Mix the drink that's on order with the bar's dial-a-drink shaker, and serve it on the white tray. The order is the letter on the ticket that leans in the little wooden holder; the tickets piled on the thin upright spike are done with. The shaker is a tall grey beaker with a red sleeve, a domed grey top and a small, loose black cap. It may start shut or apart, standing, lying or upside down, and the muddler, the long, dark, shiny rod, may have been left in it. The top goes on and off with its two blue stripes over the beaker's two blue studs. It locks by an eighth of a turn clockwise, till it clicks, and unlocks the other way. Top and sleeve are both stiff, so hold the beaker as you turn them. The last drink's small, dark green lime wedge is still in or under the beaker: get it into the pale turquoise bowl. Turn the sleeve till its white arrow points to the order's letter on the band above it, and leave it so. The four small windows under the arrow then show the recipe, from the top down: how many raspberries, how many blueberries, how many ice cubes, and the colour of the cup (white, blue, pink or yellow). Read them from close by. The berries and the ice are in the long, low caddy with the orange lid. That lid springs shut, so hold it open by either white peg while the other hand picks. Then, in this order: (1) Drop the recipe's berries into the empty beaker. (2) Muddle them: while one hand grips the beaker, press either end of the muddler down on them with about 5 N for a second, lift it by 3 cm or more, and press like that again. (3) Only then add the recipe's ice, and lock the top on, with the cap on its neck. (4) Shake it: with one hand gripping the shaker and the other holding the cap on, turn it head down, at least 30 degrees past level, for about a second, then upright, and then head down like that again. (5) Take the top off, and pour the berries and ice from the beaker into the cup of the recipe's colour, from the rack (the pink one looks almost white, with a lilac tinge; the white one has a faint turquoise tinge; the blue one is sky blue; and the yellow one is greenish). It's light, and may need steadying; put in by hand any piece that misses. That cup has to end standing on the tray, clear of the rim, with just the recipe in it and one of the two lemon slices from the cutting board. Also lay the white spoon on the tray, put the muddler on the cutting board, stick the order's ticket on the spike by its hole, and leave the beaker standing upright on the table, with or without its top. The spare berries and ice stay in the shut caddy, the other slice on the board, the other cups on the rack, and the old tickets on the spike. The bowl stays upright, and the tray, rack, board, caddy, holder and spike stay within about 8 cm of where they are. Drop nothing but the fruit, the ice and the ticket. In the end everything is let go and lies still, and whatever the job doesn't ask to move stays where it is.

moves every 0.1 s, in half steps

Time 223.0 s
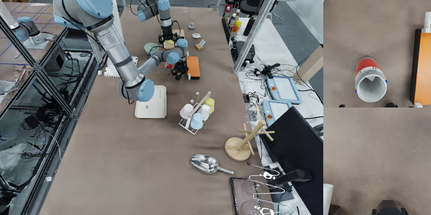C555 R535744499501600498402500482038 L516699536517597485598482495087

hold
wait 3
R500512498
R500524498
R500526498
R500522498498500500540
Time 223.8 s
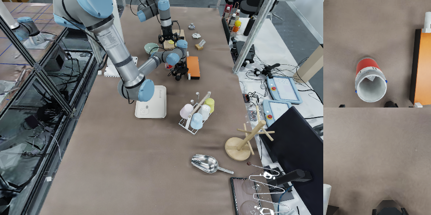C555 R535746499501600498402500482038 L516699536517597485598482495087

R500514498498500500540
R500508500500500500540
R500504502500500500540
R500502502500500500540
R500502500500500500526
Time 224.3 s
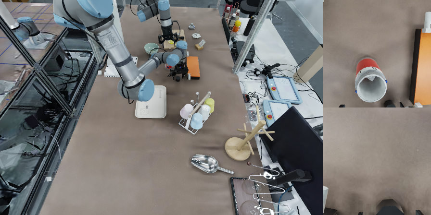C555 R535747499501600498402500482077 L516699536517597485598482495087

R500500500500500500512
R500500500500500500509
hold
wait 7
R500472500
R500444502
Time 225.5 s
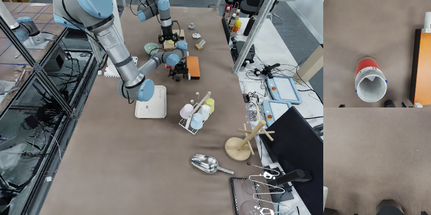C555 R535747499500600498402500482087 L516699536517597485598482495087

R500402502
R502370502
R502388502
R502418502
R502450500
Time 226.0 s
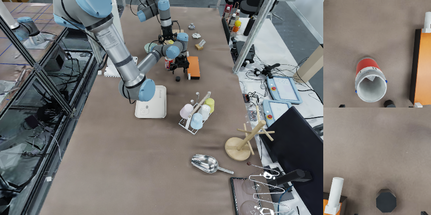C555 R535732499500600498402500482087 L516699536517597485598482495087

R502474500
R502486500
R502492500
R502494500
R502496500
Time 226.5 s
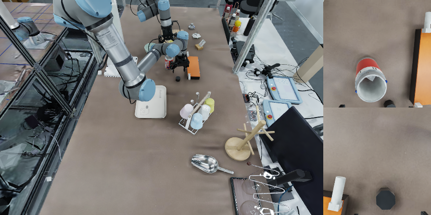C555 R535730499500600498402500482087 L516699536517597485598482495087

hold
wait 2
R498504502500500498500
R495514507503502492500
R486526518508504483500
R473542529515508474500
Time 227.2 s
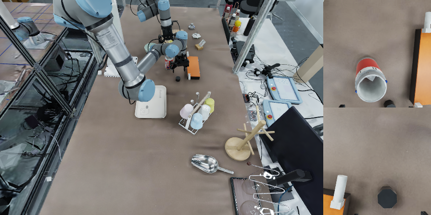C555 R535731500504600499402504483087 L516699536517597485598482495087

R459550543522514463500
R444548557533520456500
R429536568545528453500
R414516576557534451500
R400492578569540454500
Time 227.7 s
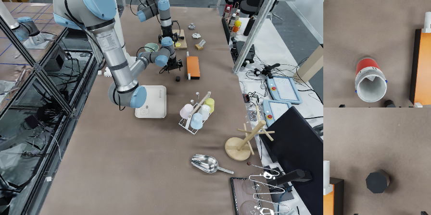C555 R527737509527595515404528496087 L516699536517597485598482495087

R391464571580546459500
R386440559587548466500
R386420543590550476500
R390408527589548484500
R403406511583544491500
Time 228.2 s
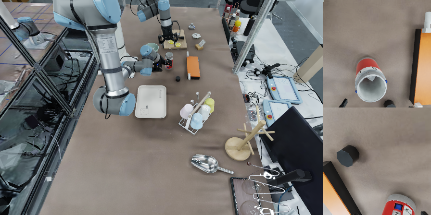C555 R511728518550575543414538534087 L516699536517597485598482495087

R420414501570536496500
R439434495554526500500
R461456492534516500500
R475476495520510502500
R485488496510506501500
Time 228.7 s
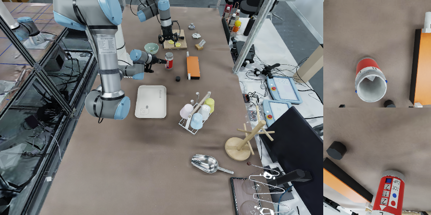C555 R503718518557561554420527554087 L516699536517597485598482495087

R492496497
R494500499
R496502498
R496502498
hold
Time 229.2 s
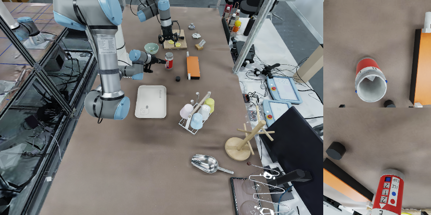C555 R502718518558560555421526555087 L516699536517597485598482495087

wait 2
R500502504506502501500
R504504518520510502500
R505506530539518504500
R508508537555526506500
R506508538563530509500
R505506530557526508500
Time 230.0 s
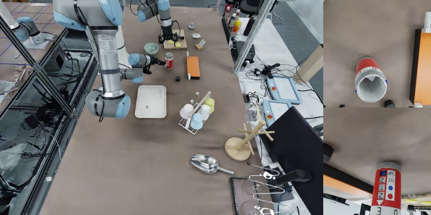C555 R503718522562550560426512567087 L516699536517597485598482495087

R502506518543518507500
R501504510527512503500
R501502506514506502500
R500502504506502501500
hold
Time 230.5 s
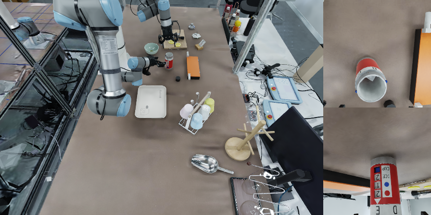C555 R503719523565542563431500572087 L516699536517597485598482495087

hold
hold
hold
L500492500500500500475
L500484500500500500475
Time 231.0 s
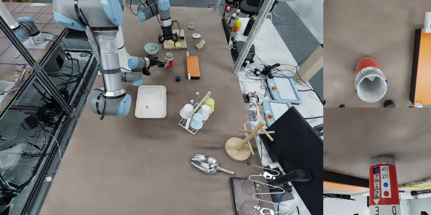C555 R503719524565542563430500572087 L516699536517597485598482495087

L500484500500500500475
L500484500
L502488500500500500487
L502492500
L502494500
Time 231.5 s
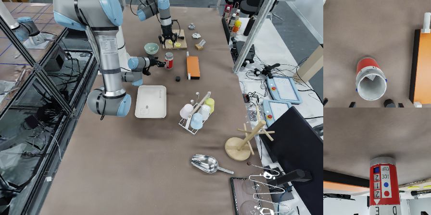C555 R503719524565542563430500572087 L516698536517598485598483495062

L502496500
L502496500
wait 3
L503504494
L511518477502508502500
L523536453506516503500
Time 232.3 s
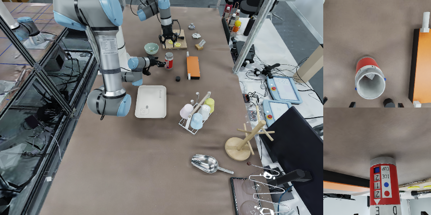C555 R503719524565542563430500572087 L516698535516598485598483494062

L536556425511526505500
L547572402515534506500
L558582387517542506500
L561586378519546508500
L562584376517548510500
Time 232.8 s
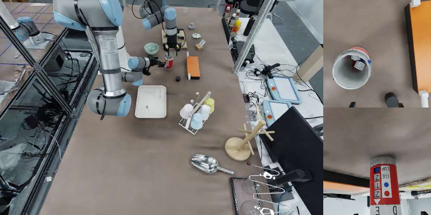C555 R503719524565542563430500572087 L523708520511599490596487475062

L557578383517548510500
L551566396515544510500
L541552415513538511500
L531538438509530507500
L520524462505520506500
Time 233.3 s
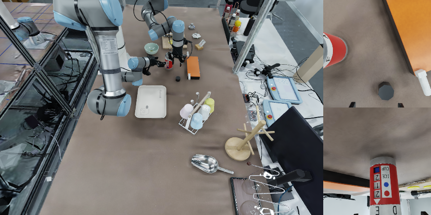C555 R503719524565542563430500572087 L531717506504600496589494455062

L512514479502512504500
L505508489
L503506494
L502504496
hold
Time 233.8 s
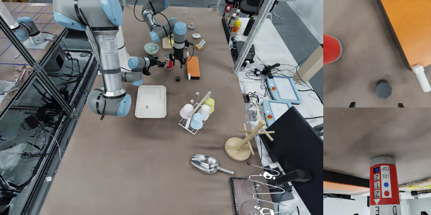C555 R503719524565542563430500572087 L532719504503600497587496451062

hold
hold
L503516492502504500500
L511548477504512504500
L518580464507520505500
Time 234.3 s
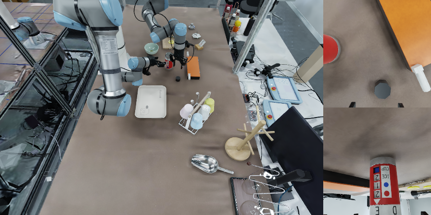C555 R503719524565542563430500572087 L533721503503600498586496450062

L516586462507522507500
L509570469505518506500
L502548482502512504500
L499526490500508502500
L497514494
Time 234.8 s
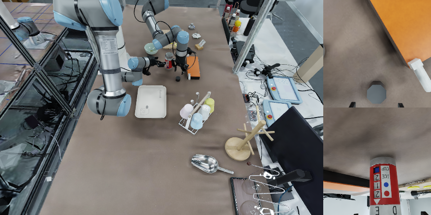C555 R503719524565542563430500572087 L535730499500600500582499443062

L496508496
L496504496
L494504499
L494502499
L494502499
L494502499
L494502499
L494502499
L496502498
L496502498
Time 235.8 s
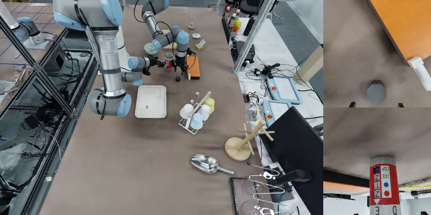C555 R503719524565542563430500572087 L535730498500600499581499442062

hold
hold
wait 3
L502532500502498500500
L502592498502496500500
L502620500
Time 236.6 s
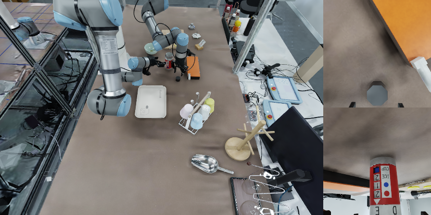C555 R503719524565542563430500572087 L534735498500600500582500442062

L500604500
L500574500
L500542500
L500520500
L500508500
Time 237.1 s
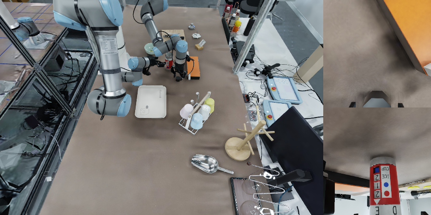C555 R503719524565542563430500572087 L534746498500600500582500443062

hold
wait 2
L500504500
L500508500
L500508500498500500460
L500506500500500500460
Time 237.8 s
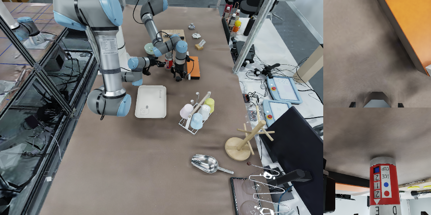C555 R503719524565542563430500572087 L534746498500600500582500443062

L500504498500500500460
hold
L500500500500500500460
L500500498500500500461
L500500500500500500461
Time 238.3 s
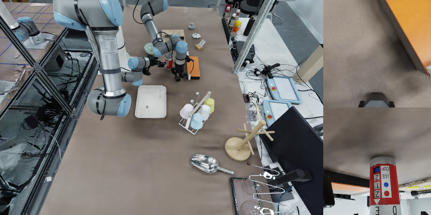C555 R503719524565542563430500572087 L534747498500600500582500443039

L500500500500500500461
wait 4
L500482500
L500466500
L500438500
L502420504
L507406505
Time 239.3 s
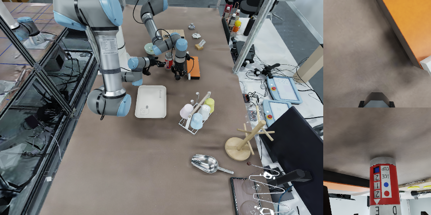C555 R503719524565542563430500572087 L534741497500600500582500443039

L507398505
L505422506
L505446506
L505470506
L505486506
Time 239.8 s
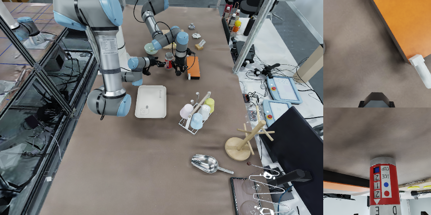C555 R503719524565542563430500572087 L534730498500600500582500443039

L505494506
L502500504
L502504502
L500506502
L500508500
L500508500
L500508500
L500508500
L500508500
L500508500
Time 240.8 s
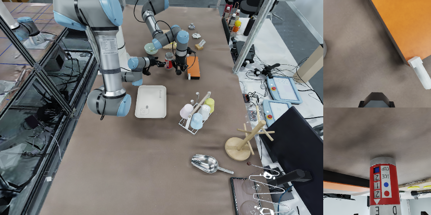C555 R503719524565542563430500572087 L534729498500600500582500443039

L500508500
L500504500
L498502498
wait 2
L533496539
L615484646506502499490
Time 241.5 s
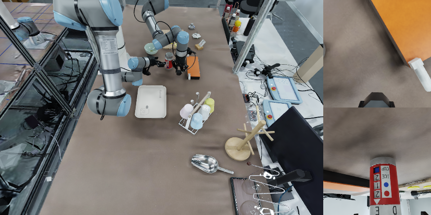C555 R503719524565542563430500572087 L535730500500600500582500443039

L713458798510504499490
L701458781510502499490
L654462724506502499490
L676434808506502501490
L630444741
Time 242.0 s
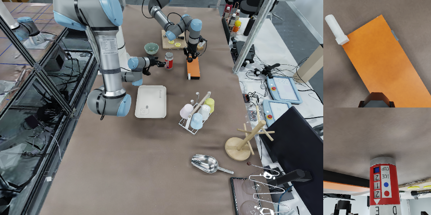C555 R503719524565542563430500572087 L562725537500600504581502442039

L600452694
L618422778
L589436719
L599408791
L572426723
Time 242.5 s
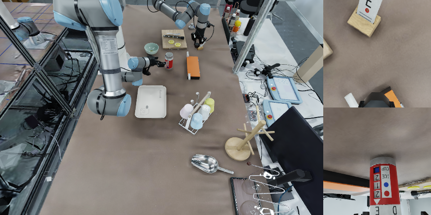C555 R503719524565542563430500572087 L578715574500600506581503442039

L556428707
L534448641
L520466590
L512478551
L505488526
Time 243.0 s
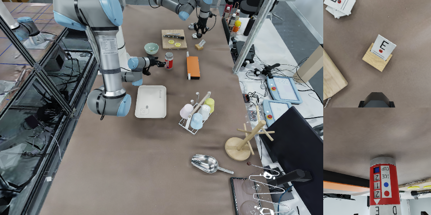C555 R503719524565542563430500572087 L584708595500600505581503442039

L503492512
L503494506
L502494504
L500494504
L500496502
L500496502
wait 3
L507506527
L523526600500498502490
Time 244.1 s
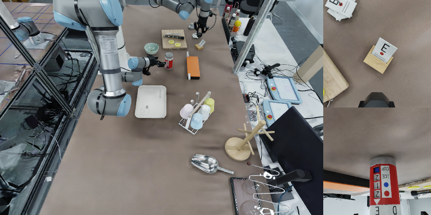C555 R503719524565542563430500572087 L584708597500600505581503442039

L539554703
L536550689
L534568782496498500490
L523552723
L510564805
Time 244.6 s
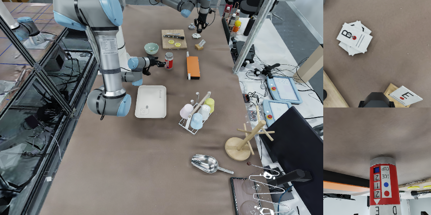C555 R503719524565542563430500572087 L589715629499600505582503442039

L503550737
L480558806494498499490
L478542736
L457546781494498499490
L461532710
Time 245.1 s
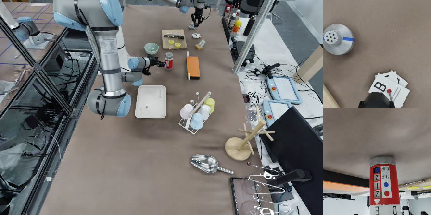C555 R503719524565542563430500572087 L588723669500600502582501443039

L447532723496498498490
L449526687
L459520637
L472514590
L485508548
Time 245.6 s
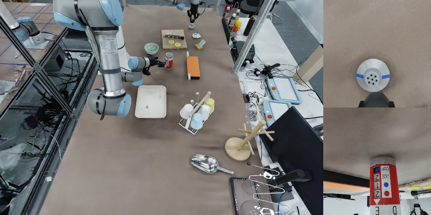C555 R503719524565542563430500572087 L581726694500600501583500444039

L493504523
L497502510
L498502504
hold
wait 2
L507514509
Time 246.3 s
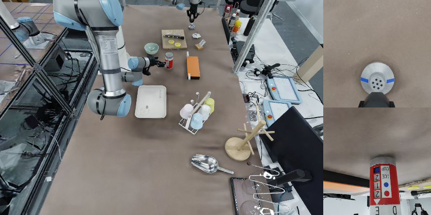C555 R503719524565542563430500572087 L581727697500600500583500444039

L519536526502502498490
L524546534
L523538528
L516528518
L509516509
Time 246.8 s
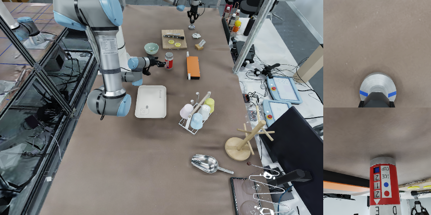C555 R503719524565542563430500572087 L583732701501600501582500443039

L506508501
L504504498
L502502496
L502500496
L502500496
L502500496
L502500496
L500498496
L500498496
L500498496
L500498496
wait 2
